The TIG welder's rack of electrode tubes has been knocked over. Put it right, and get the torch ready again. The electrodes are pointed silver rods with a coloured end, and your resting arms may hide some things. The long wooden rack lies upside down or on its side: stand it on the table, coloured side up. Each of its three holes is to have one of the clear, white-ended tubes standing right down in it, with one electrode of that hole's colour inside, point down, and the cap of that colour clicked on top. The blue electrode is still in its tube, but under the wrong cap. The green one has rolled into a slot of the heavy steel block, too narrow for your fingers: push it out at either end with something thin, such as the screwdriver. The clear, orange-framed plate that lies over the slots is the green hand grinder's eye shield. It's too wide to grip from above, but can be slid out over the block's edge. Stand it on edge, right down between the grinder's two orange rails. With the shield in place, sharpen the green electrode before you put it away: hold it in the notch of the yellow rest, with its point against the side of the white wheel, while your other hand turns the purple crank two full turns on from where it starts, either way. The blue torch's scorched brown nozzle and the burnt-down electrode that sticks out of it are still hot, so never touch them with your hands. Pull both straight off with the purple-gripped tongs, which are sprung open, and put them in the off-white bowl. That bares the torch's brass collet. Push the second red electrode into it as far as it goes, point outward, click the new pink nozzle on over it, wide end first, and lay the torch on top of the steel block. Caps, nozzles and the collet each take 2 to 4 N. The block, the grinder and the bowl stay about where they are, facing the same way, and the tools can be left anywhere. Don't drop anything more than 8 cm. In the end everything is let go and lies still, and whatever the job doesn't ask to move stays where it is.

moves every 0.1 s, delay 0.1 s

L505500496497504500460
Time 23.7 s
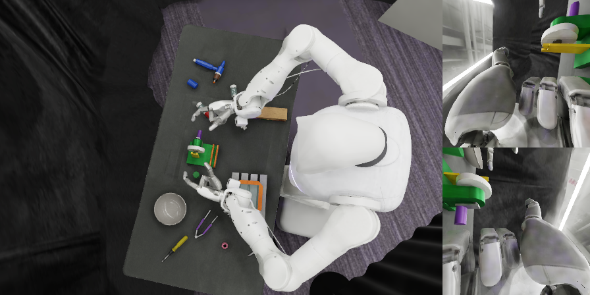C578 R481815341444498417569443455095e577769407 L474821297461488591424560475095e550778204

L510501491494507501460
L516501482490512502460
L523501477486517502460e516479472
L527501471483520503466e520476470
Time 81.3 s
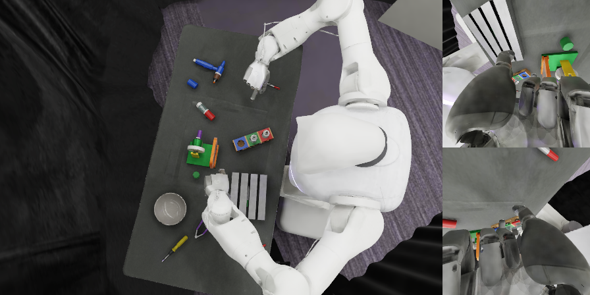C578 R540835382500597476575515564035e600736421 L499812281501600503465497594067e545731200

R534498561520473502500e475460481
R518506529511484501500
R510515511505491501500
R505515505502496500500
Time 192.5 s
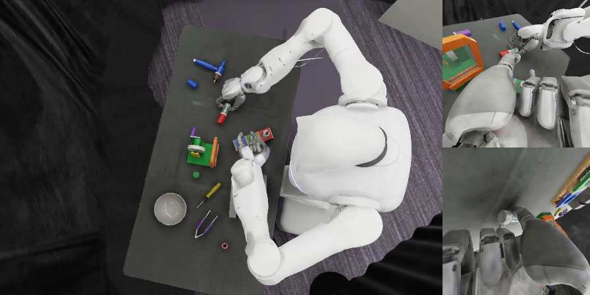C578 R506850371488594468591498459026e591760417 L525817333474515595586548516039e534754215

L484488495505498530500
L484488495506497530500
L484488496506497529500
L486488495505497529500
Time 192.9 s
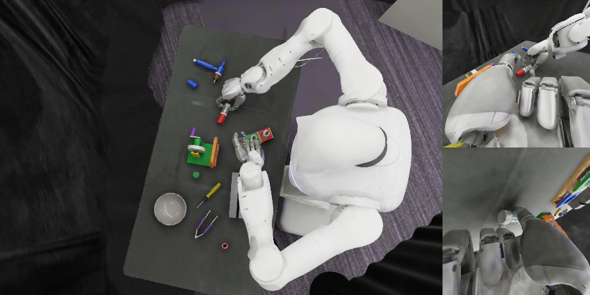C578 R506850371488594468591498459026e592760417 L517813331468493595554580524039e535754212

L487487495506498530500
R500493500 L489487494505499530500e503508496
R500485500 L490487493504499530500e503508496
R500479495496500500490 L491486492505499530500
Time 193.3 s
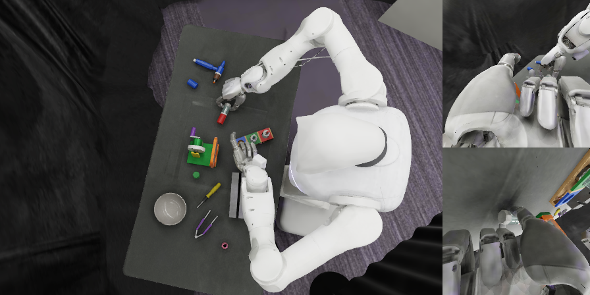C578 R506848370488594468591497459026e592759418 L511807329475472592512594532039e536755211

R501475490492498499490 L493486492505500530500
R503474480484496499490 L493486492504500530500
R504474472476495499490 L493486493504500530500
R506475468474494499490 L493485493504500530500e505515496
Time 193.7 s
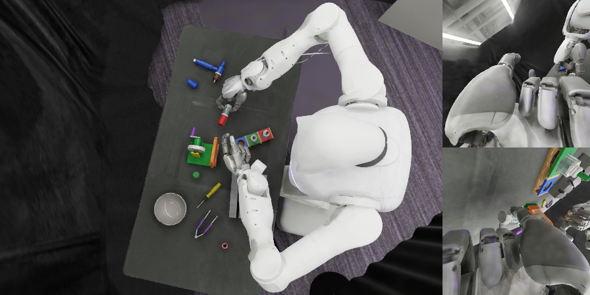C578 R507837363491586449593488464026e595757419 L506800325491457590468587538039e537757211

R506474467473493499490 L493485492504500530500e507519494
R506474467473493498490 L493489490503500529500
R505474466473493499490 L495489492502501530500
R505474466473493499490 L496490492498503530500
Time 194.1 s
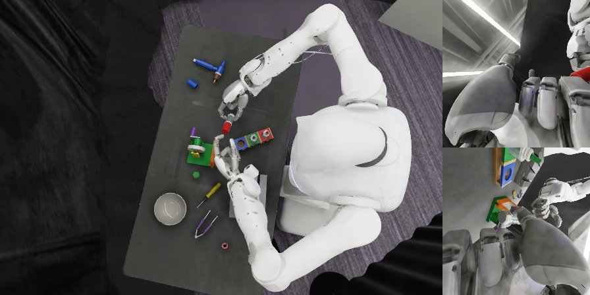C578 R510824349500557418595475482026e595759418 L503793322514454587433560543039e538761210

R506475466474494498490 L496494490495504529500
R505478470477494499490 L497494490495504530500e508509492
R504480474479495499490e496521491 L498495490494504529500e508509492
R504484479483496499490e499520492 L497498489491505528500
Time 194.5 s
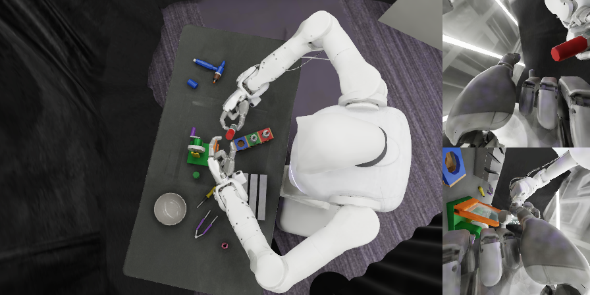C578 R512813336509523403595470502026e591764416 L501788318538472588415527545039e541764207

R504488483487496499490 L496499489488506527500
R501491488491498500490 L496500490487505523500
R501494492494499500490 L496502490487504520500e504495492
R501497496497499500490 L496502492489504516500e506501493
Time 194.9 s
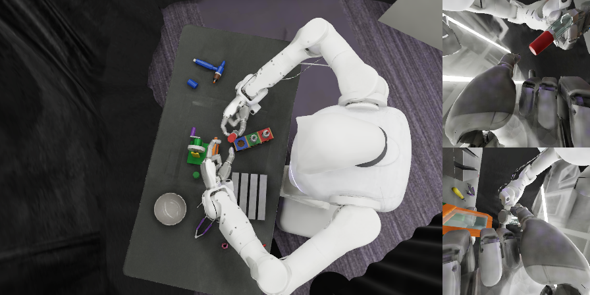C578 R513808330514505401595470511026e590770413 L500788314550506587413501550039e541760205

Re506509498 L496503493490503512500
Re508510498 L498502495493502508500
L499501497496501505500
L500501499498501503500
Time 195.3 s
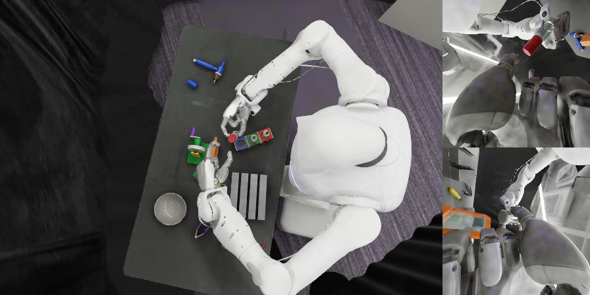C578 R513808329514504401595470512026e591773412 L499788311551524583416494553039e542759203

Le503506499
Le503506498
hold
hold
